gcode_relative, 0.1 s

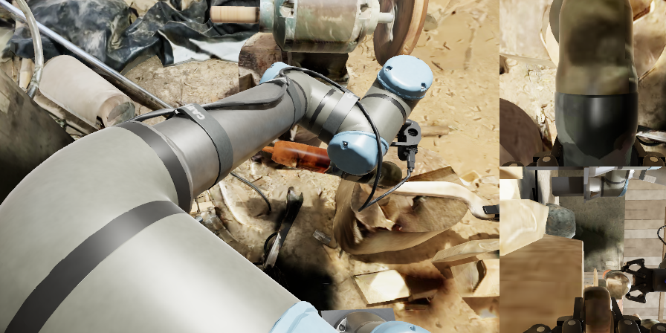R 294 -617 197, 0 100 0, 0 0 100, 23. L 395 -249 285, -1 -2 -100, -97 24 0, 53. Camera 79 4 942, 44 -2 -90, -4 -100 1

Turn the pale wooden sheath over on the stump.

T1 G91 G1 X0.0 Y0.0 Z0.0 A0.0 B0.0 C0.0 S0.0
T2 G91 G1 X-1.9 Y-8.6 Z10.8 A3.9 B-0.9 C0.0 S12.9
